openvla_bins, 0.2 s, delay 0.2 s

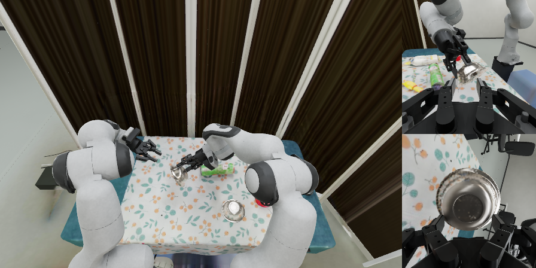R -100 184 1093, -83 53 18, -42 -39 -82, 81. L -234 116 1070, 88 47 2, -33 65 -68, 38. Camera 1113, 3 -69 -73

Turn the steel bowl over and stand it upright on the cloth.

132 119 117 110 110 159 205 142 128 131 122 146 117 114
